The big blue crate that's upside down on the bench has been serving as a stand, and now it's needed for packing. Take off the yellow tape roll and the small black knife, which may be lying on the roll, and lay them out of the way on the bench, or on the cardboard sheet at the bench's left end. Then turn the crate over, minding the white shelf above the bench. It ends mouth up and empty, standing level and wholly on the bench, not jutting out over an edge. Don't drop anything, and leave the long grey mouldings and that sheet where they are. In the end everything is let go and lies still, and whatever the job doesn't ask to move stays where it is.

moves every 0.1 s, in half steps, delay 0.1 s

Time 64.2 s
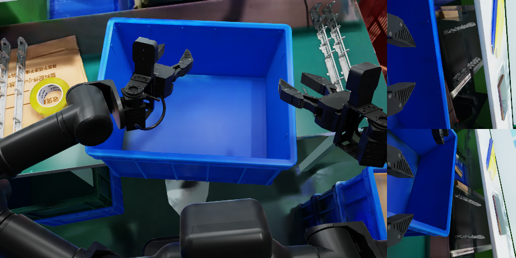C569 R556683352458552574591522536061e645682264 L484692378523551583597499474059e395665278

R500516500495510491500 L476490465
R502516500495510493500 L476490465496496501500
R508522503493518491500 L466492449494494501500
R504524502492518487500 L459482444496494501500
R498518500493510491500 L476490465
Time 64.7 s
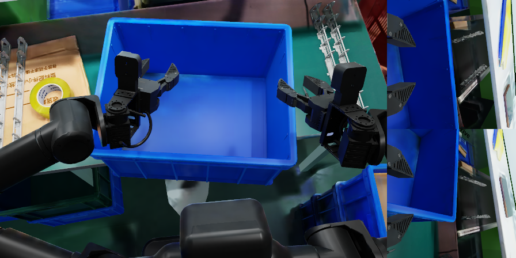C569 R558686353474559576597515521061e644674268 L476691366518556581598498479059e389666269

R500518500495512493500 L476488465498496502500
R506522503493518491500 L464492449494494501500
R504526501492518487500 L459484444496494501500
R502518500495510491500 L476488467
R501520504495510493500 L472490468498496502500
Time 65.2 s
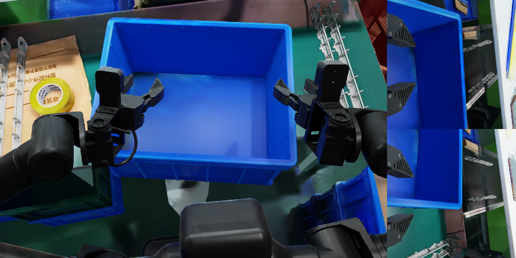C569 R559690354490564576599507507061e640665274 L467688354514560579599498484059e385668259

R507526509493516491500 L457496454494494501500
R505532511491518489500 L450490449496494501500
R503522506495510493500 L472494470
R501518510 L466500484498496502500
R502520516498502498500e494486503 L446512481494494501500
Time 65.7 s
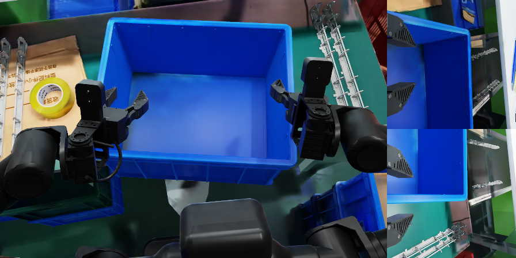C569 R560694356502567574600501496061e636658279 L458688345510563577599499488059e382672250

R502526516e491482505 L434510481494492501500
R504518517 L433514489494494501500
R504516517 L434520498496494501500
R502516514 L437522502496494499500
R502522514 L456534515
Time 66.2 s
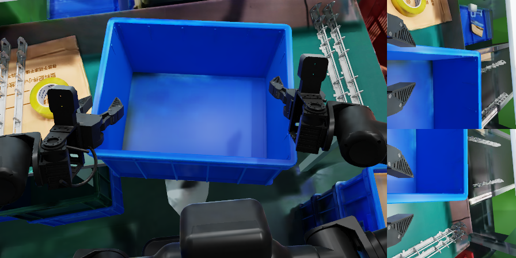C569 R560698360503567574600500495061e635656280 L442692342505567574600500493059e380678242

R502522516 L470540528496496499500
R500518512e494486501 L486532518
R501516510e494484501 L497526520
R504512513 L501524524
R502514514 L501526520
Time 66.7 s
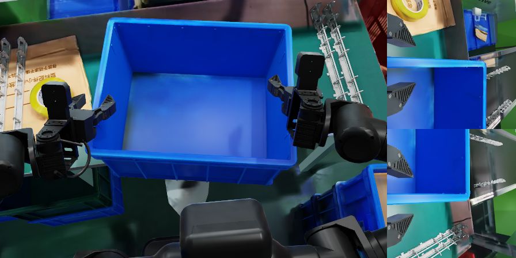C569 R560702363503568573600500495061e634654280 L436699347503568573600500496059e379680241

R501510508 L500516512
R501512504 L501514510
R501510506 L502512512
R501512506 L503514510
R501510506 L501512510
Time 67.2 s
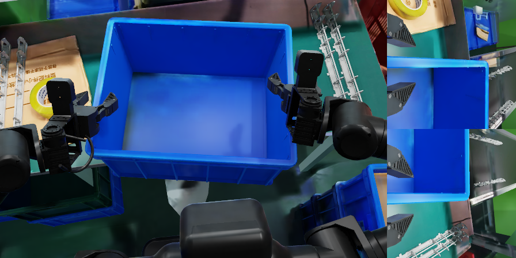C569 R561703366503568574600500495061e634654281 L436703351503568573600500496059e380679242

R501510504e494488501 L501512510
R501510506e494488501 L501512510
R501506506 L501512508
R501504504 L501508506
R500504500 L502504502
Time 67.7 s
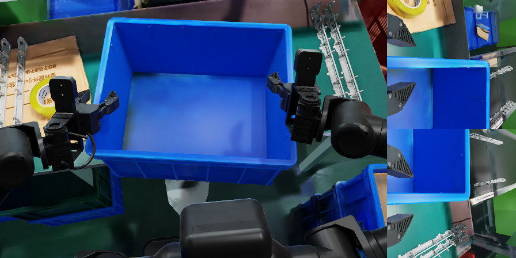C569 R561705367503568573600500495061e633653281 L436705353503568573600500496059e380679243

R500506500
R500506500
R500506500
R500504500
R500504500
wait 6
R504500499500502500460 L498500502500500500460
R506500499500502500460 L494500501500500500460
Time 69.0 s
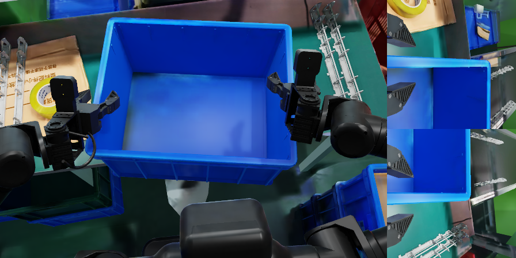C569 R561705367504568573600500495056e633653281 L436705353504568573600500496054e380679244

R504500499500500500460 L494502499500500500460
R502500498500500500467 L496500499500500500468
R500498500500500500479 L500500498500500500479
R498498500500498500483 L502500498500502500482
R498498500500498500483 L502500498500502500482
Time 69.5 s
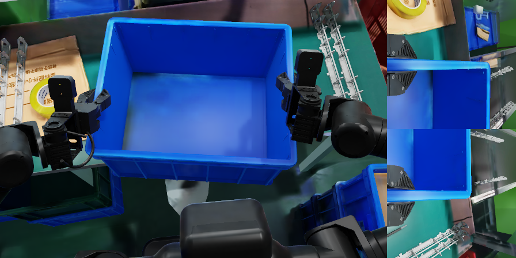C569 R562706367504568573600500494019e633653281 L435705354503568573600500496018e380679243

R498498500500500500483 L502500498500500500482
hold
hold
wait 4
R500490500 L502494498
R500484502502500502490 L502486500
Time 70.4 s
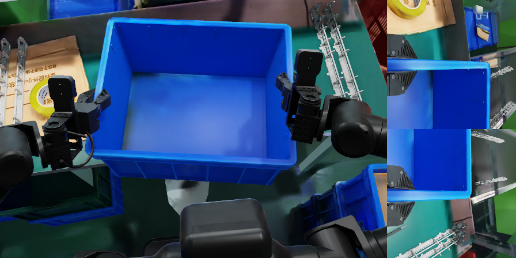C569 R562706367504568573600500495018e633653281 L435705354503568573600500496018e380679244

R497476520 L501480510502498500490
R495470538506498501490 L500474518504496499490
R492470560506494501490 L498474530504494499490
R493472574506492501490 L499476536504492499490
R496478550504496501490 L501482524504494499490
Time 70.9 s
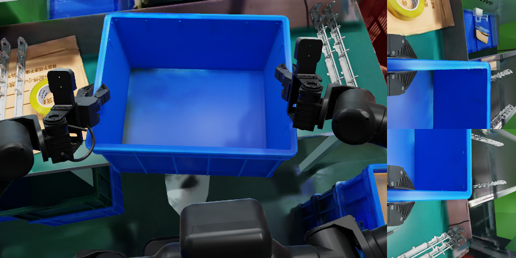C569 R561704375501569573600500498018e631650283 L435703357501568573600500499018e380677247

R496482550504496501490 L501488524502494498490
R492486565504494501490 L500488532502492500490
R492482565504494501490 L500486532504494501490
R492484565504494501490 L500490532502494498490
R491484573504494501490 L501490536502492498490
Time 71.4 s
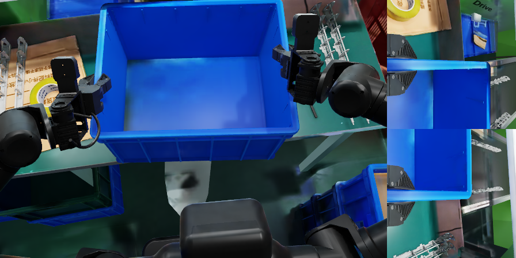C569 R559703389497569573600500504018e625646288 L434702364497568573600500504018e382674253

R491482567504494501490 L502488533502492498490
R492480565504494501490 L502488531502492498490
R489480571504494501490 L502486534504492499490
R490480559506496501490 L500486528504494499490
R492484549506496503490 L501488524502494500490
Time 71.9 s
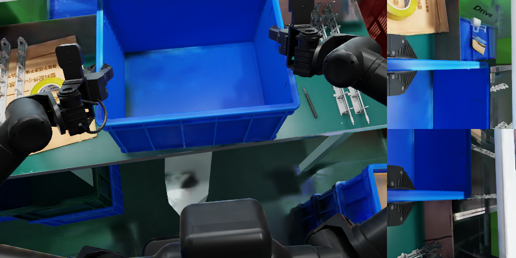C569 R557703405492569572599500510018e617643295 L434703372492568573599500511018e384672259

R494486546 L503490523
R493482541504498501490 L503490521502496498490
R493482535 L502494516
R494484531504498501490 L502494514504496499490
R495486526 L502494512
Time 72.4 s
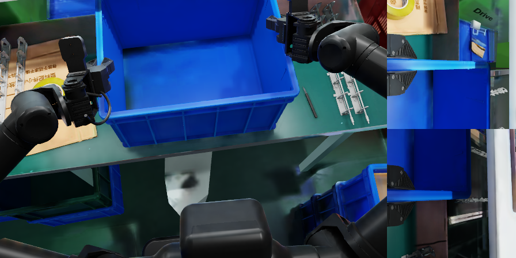C569 R556704413490569572599500514018e612643300 L434704376490569572599500515018e386670263

R498490514 L503494508
R497492506 L501496504
R497492506 L502494502
R498492504 L502496502502500500490
R498496502502500502490 L502500500
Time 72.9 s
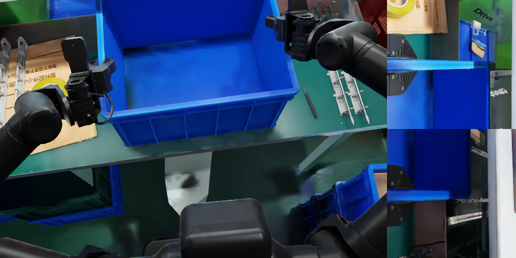C569 R556706415490568572599500514019e611644301 L435705377489568572599500515018e386671264

R498500500 L502502500
hold
hold
hold
hold
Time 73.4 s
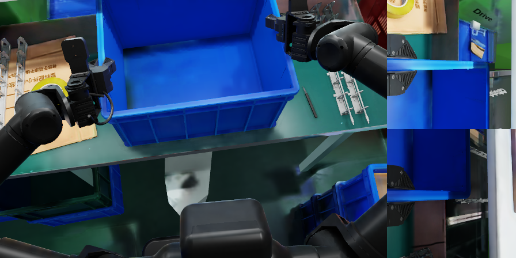C569 R556706415489568573599500514018e611644301 L435705377489568573599500515018e386671264

R498498502500500500540 L502502500498500500540
R498498502500500500540 L502502500498500500540
R498500500500500500540 L500500500500500500540
R498500498500500500529 L498500498500500500529
R498500498498498500517 L498500498500500500516
R500498500498498500509 L500500498500500500508
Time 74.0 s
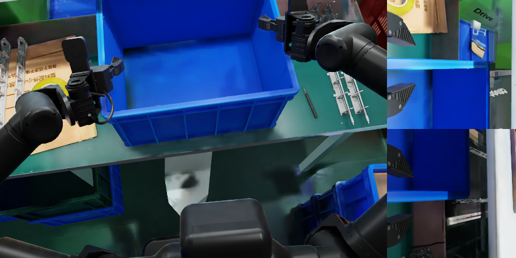C569 R556706415489568573599500514064e611644301 L435705377489568572599500515064e386671264

hold
hold
hold
hold
hold
hold
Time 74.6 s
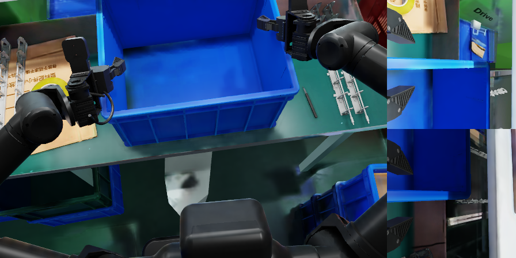C569 R556706415489568572599500515070e611644301 L435705377489568572599500515069e386671264

R502484484 L502486484
R504470468 L504472470
R506452456 L507450459
R506444450 L508442453
R507434446 L511432447
R509430443 L511428443
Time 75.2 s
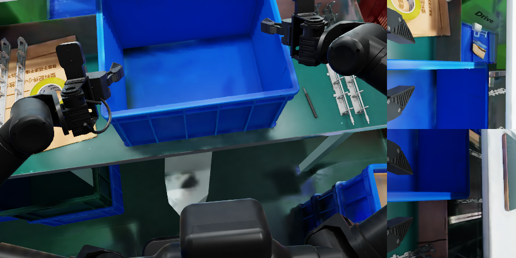C569 R557697406489569572599500515070e616641295 L436697367489569571599500516069e384670259

R510426441 L511424443
R510426441 L509424443
R504454466 L506452469
R501482492 L501480494
hold
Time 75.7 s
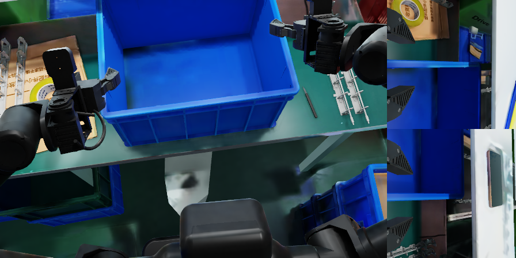C569 R559682394489568572599501515070e621638286 L438683355489568572599500515069e384667255

hold
hold
hold
hold
hold
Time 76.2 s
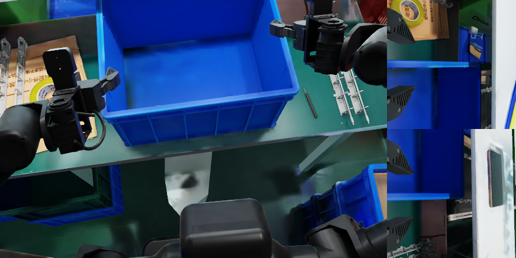C569 R559682394489568572599501515070e621638286 L438683355489568572599500515069e384667255

hold
hold
hold
hold
hold
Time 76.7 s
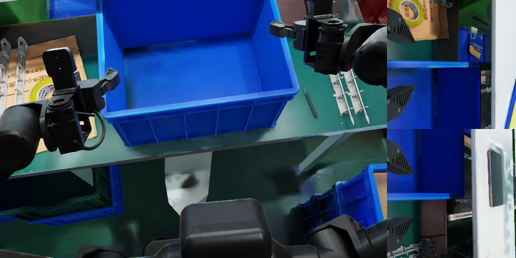C569 R559682394489568572599501515070e621638286 L438682355489568572599500515069e384667255

hold
hold
hold
hold
hold
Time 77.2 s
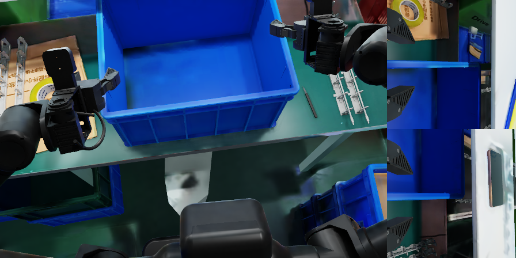C569 R559682394489568572599500515070e621638286 L438682355489568572599500515069e384667255

done
